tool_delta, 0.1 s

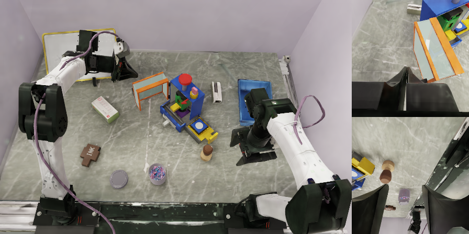R 233 791 343, 2 100 -2, 20 -2 -98, 63. L -124 776 653, 93 33 19, 20 0 -98, 0. Camera 938, 3 86 52, 100 -4 0

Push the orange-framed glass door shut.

R500500500500500500501 L481521510492507502500
